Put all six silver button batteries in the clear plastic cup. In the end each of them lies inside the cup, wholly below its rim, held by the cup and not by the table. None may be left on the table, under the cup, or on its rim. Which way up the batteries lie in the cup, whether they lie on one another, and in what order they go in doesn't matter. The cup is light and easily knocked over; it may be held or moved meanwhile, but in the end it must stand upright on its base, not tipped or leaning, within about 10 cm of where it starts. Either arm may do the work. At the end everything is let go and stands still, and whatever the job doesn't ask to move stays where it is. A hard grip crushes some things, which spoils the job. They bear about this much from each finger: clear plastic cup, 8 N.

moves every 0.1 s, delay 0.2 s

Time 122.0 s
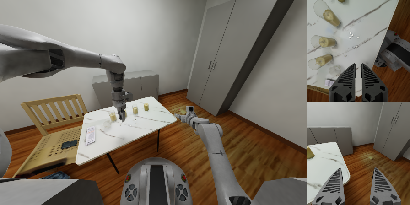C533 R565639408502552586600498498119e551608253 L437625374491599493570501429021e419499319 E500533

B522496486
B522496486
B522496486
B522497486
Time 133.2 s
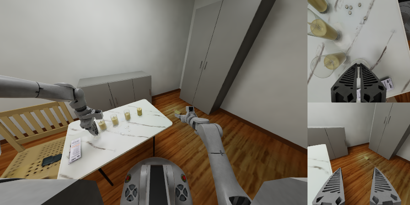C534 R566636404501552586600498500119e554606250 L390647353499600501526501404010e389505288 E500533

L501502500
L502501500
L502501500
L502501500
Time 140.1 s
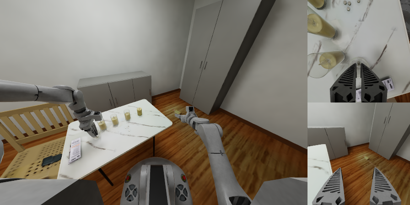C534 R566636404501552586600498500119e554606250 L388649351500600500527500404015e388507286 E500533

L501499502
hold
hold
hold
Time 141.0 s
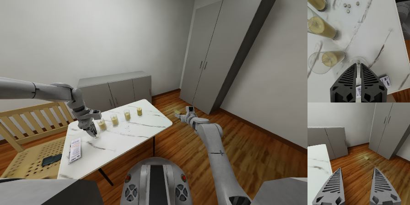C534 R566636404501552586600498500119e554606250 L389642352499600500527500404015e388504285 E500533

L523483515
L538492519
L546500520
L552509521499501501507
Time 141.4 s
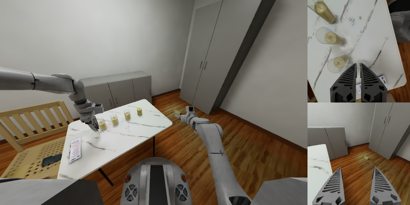C534 R566636404501552586600498500119e554606250 L398633359500600502528502404015e391500288 E500533

L556514522499501501507
L554523521
L552530520
L544533515
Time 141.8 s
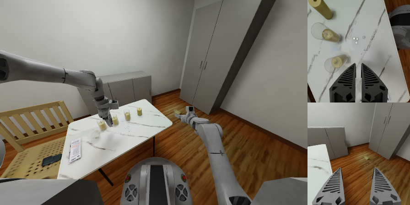C534 R566636404501552586600498500119e554606250 L422636370500600503527503404020e403500302 E500533

L536533511
L522525506
L512518501e510517509
L505509500e502511504
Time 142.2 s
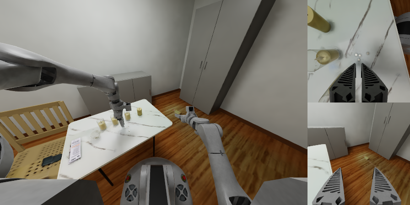C534 R566636404501552586600498500119e554606250 L436647376500600502527502404020e414507313 E500533

L499506497
L498502498
hold
hold
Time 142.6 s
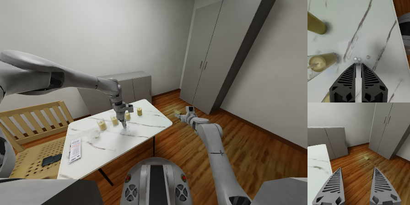C534 R566636404501552586600498500119e554606250 L438649376500600502527502404020e416510314 E500533

L499503500
L499507499499501500500
L500507499
L501506500
L500504500
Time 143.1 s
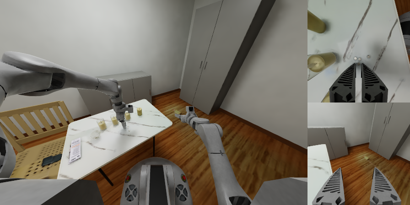C534 R566636404501552586600498500119e554606250 L437651376499600501526501404020e416511315 E500533

L500502500
L501501500500500500479
L501501500500500500479
L500501500500500500491
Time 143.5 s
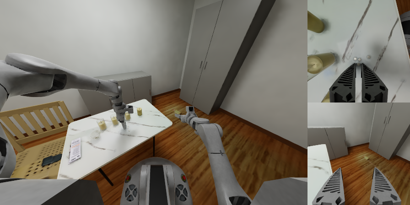C534 R566636404501552586600498500119e554606250 L437652376499600501526501404009e416512315 E500533

L500501500500500500491
L500501500500500500491
L499488499
L497475498
L485463495
L475458491
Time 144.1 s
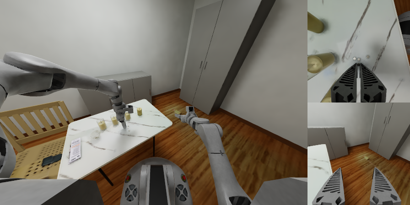C534 R566636404501552586600498500119e554606250 L437648375500600500526500403009e414509313 E500533

L465467487501498500491
L458477484
L452487479501498500491e462497465
L451492479e461503462
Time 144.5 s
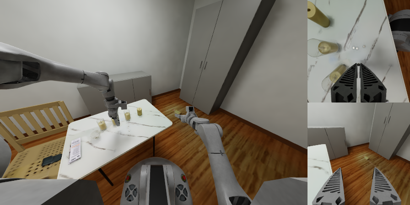C534 R566636404501552586600498500119e554606250 L423637368498600499527500404009e404502304 E500533

L451499475501497498491
L452500476501497498491
L459501481
L466502485
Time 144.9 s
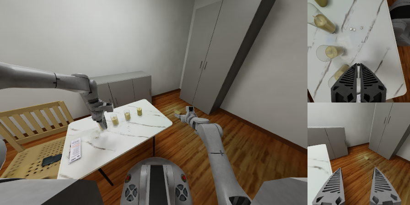C534 R566636404501552586600498500119e554606250 L402637358498600500529501404009e391503290 E500533

L477503490
L485502495e497498494
L493501498e501495499
L500494506
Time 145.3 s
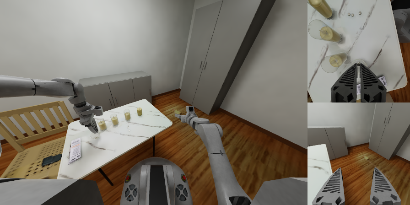C534 R566636404501552586600498500119e554606250 L391640351499600499530500405009e386505282 E500533

L502497504
L502499501
L502499501
hold
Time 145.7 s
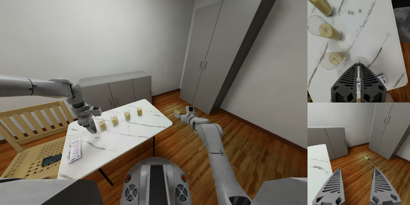C534 R566636404501552586600498500119e554606250 L390638353499600501530501405009e386504282 E500533

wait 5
L500508500
L500516499
L500523498
L500526498
L499518497499499500514
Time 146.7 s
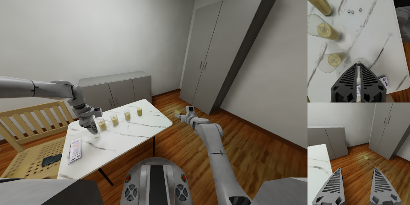C534 R566636404501552586600498500119e554606250 L391643354499600502530502405009e387505284 E500533

L499509496499499500506
L499503499e504497505
L499502499e504496505
L499497504
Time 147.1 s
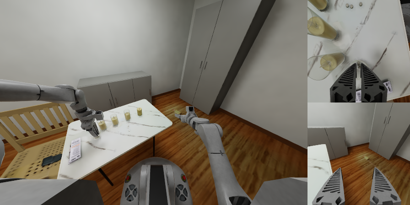C534 R566636404501552586600498500119e554606250 L391649352500600500531500405015e388507286 E500533

L499498502
hold
hold
hold
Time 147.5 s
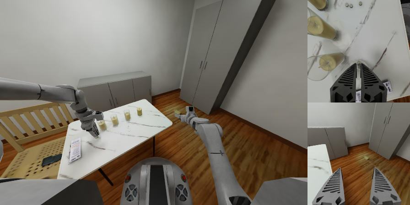C534 R566636404501552586600498500119e554606250 L391648353500600501531501405015e388505287 E500533

L499490500
L499479500
L501471502
L503468503
L515475507
L527483510
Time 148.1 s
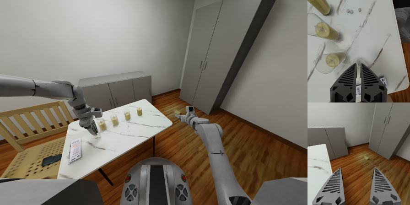C534 R566636404501552586600498500119e554606250 L392638352500600500531500405015e388502285 E500533

L544493512500499501500
L554500513e523493531
L560510511498499501507
L564515512498499501507
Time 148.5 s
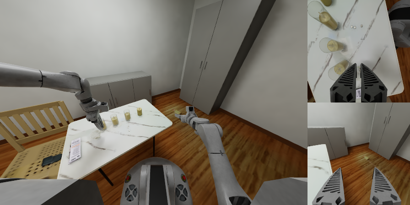C534 R566636404501552586600498500119e554606250 L409633359500600503532502405015e394499291 E500533

L562525510497499502500
L559532509498499502500
L549535506e531529533
L541534503e528531527
